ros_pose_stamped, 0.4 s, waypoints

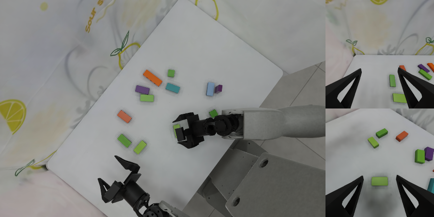R 331 10 75, 44 55 -71, 78 -63 -1, 81. L 447 248 191, 94 2 -35, 1 -100 -1, 89. Camera 406 17 839, 4 -6 -100, -79 -61 0
right_pose: {position: {x: 0.3310, y: 0.0097, z: 0.0747}, orientation: {x: -0.837, y: -0.397, z: -0.340, w: 0.165}}
right_gripper: {position: 0.0806}
left_pose: {position: {x: 0.4472, y: 0.2483, z: 0.1910}, orientation: {x: -0.823, y: -0.003, z: -0.568, w: 0.008}}
left_gripper: {position: 0.0891}

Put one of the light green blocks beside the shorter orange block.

right_pose: {position: {x: 0.3297, y: 0.0060, z: 0.0185}, orientation: {x: -0.837, y: -0.397, z: -0.340, w: 0.163}}
right_gripper: {position: 0.0816}
left_pose: {position: {x: 0.4470, y: 0.2469, z: 0.1890}, orientation: {x: -0.823, y: -0.003, z: -0.568, w: 0.008}}
